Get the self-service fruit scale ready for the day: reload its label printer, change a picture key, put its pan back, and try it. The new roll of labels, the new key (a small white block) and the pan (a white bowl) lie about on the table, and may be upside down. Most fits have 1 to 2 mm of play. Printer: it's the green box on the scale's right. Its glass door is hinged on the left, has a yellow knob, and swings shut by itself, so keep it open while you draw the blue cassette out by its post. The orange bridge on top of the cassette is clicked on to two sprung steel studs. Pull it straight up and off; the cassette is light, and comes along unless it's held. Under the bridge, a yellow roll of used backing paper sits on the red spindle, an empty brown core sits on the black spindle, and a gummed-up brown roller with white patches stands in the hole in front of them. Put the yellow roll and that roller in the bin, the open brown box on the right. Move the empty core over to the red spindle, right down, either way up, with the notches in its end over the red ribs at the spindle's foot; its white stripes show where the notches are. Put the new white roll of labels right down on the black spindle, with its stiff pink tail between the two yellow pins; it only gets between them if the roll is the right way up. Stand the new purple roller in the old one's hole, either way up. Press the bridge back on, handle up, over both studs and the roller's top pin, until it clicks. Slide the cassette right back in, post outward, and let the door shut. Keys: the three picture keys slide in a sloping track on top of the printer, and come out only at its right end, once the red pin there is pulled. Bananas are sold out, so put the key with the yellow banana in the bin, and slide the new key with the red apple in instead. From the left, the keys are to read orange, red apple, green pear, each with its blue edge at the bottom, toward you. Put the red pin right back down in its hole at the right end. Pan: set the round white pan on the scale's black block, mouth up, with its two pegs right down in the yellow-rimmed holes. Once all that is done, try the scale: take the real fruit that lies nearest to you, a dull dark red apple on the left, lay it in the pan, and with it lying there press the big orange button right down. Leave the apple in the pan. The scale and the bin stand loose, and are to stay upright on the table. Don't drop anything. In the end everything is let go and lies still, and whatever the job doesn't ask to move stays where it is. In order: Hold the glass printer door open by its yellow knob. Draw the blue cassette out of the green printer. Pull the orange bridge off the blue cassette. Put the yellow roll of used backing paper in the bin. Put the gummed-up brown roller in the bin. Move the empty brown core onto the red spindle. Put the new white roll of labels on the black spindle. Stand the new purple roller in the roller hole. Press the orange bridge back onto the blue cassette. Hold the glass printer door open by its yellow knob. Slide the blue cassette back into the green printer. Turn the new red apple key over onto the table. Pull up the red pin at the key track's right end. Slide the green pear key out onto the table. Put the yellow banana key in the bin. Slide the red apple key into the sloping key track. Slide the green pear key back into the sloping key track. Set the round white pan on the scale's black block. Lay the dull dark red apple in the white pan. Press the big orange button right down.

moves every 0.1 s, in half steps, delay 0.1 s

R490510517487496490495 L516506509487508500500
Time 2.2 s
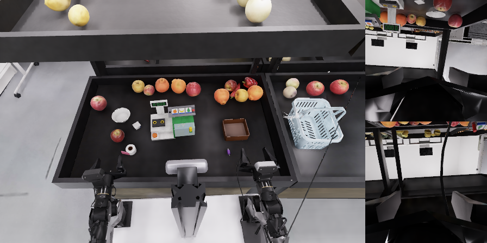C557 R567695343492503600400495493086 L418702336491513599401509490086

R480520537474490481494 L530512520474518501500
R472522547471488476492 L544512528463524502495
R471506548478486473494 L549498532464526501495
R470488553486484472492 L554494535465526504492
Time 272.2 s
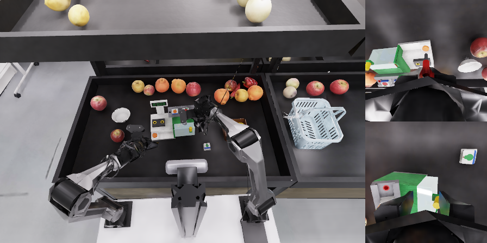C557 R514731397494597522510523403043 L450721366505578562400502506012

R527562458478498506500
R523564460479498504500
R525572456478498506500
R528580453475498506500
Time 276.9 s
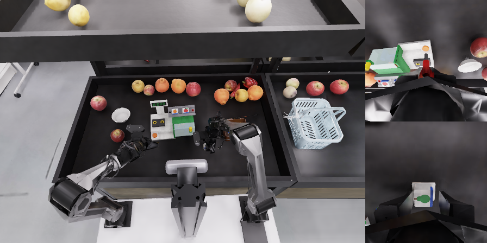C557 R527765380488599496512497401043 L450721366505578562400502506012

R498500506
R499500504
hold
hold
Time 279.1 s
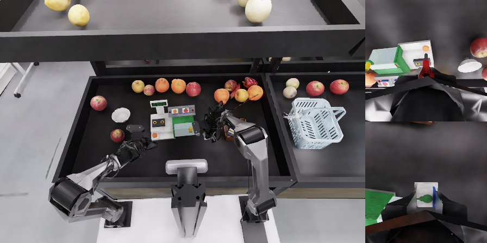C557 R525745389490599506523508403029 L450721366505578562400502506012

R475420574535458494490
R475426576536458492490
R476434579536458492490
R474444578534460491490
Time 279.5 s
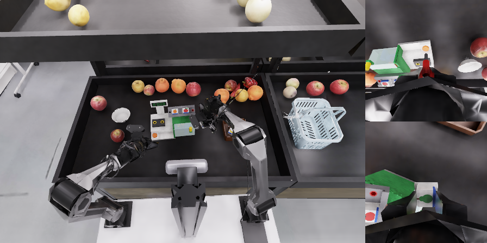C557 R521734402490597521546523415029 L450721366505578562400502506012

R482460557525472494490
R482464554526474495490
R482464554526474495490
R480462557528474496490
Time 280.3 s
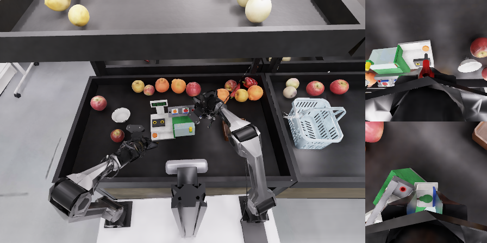C557 R517732413489594532565531431029 L450721366505578562400502506012

R487478540519492502490
R487476538519492502490
R487474538520492503490
R488474539520492503490
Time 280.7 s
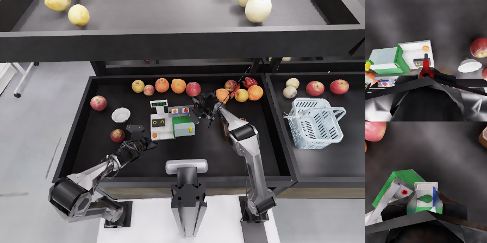C557 R516735415488594533568532433029 L450721366505578562400502506012

R491470536519494502490
R492466531518496503490
R494462528518496503490
R492460527518496503490
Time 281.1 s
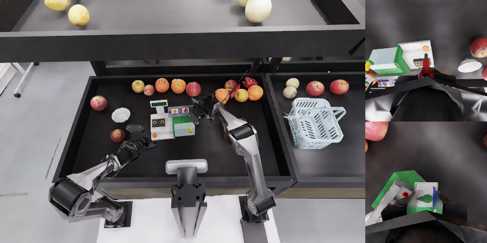C557 R516736416488593534569532435029 L450721366505578562400502506012

R494462525516498502490
R494462525515498504490
R494466521513498502490
R496474515510498503490
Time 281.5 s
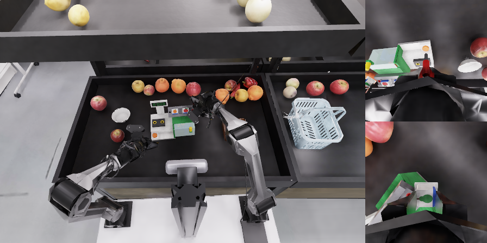C557 R515734418488592537569535436029 L450721366505578562400502506012

R498480509506498502490
R499484504
R502490501
R500494500
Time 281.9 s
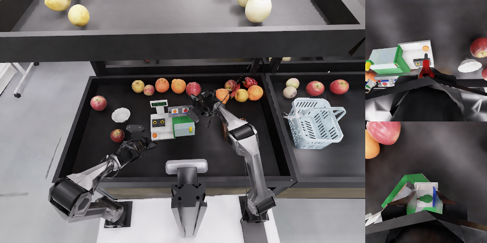C557 R515732420486591540570537439029 L450721366505578562400502506012

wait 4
R500510503500502500490
R500518507
R500522510
R499528514
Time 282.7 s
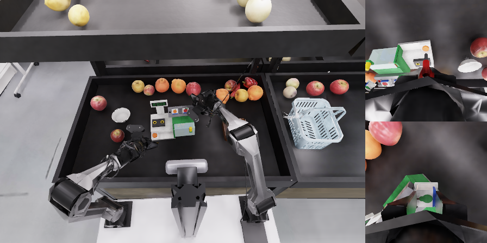C557 R515731420486590540569538439029 L450721366505578562400502506012

R499530514
R499528512
R499518512499508504490
R498510513500516507490
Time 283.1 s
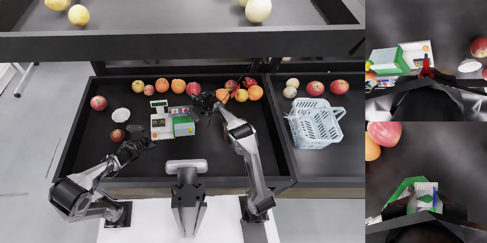C557 R515734422486591540569538438029 L450721366505578562400502506012

R496504515499526514490
R497504518498534519490
R495502516500538523490
R491498516501538526490
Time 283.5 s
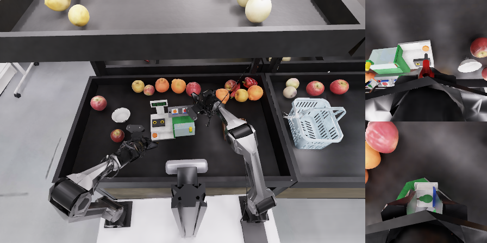C557 R515734423486590541558541430029 L450721366505578562400502506012

R490498510501538526490
R491500506500540527490
R489500504501540528490
R488500503502540527490
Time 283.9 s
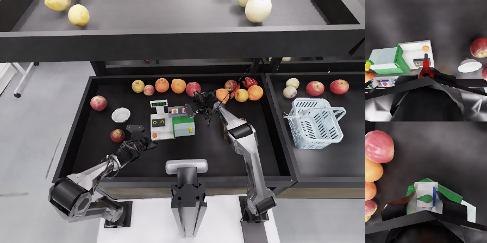C557 R515734423485589542534545418029 L450721366505578562400502506012

R488500503502538527490
R486502502504536525490
R486502502504526518490
R487502500503516512490
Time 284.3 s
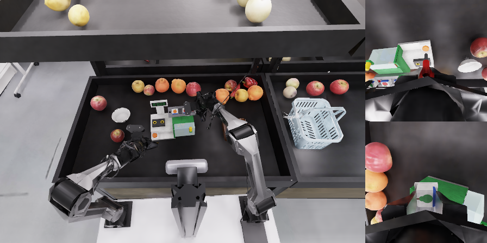C557 R514735423484588545514547413029 L450721366505578562400502506012

R486502499504506505490
R484504495
R480502497
R475502496
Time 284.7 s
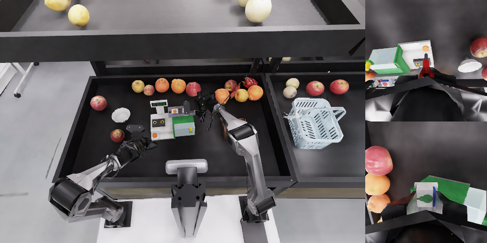C557 R513735422485587546509548412029 L450721366505578562400502506012

R474502495
R474502498502498501490
R474502498
R477502498
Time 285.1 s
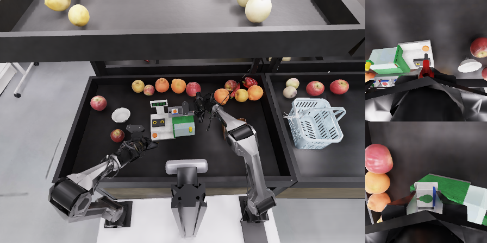C557 R511735422485587546510548413029 L450721366505578562400502506012

R482502497
R485502496
R485502496
R487502498
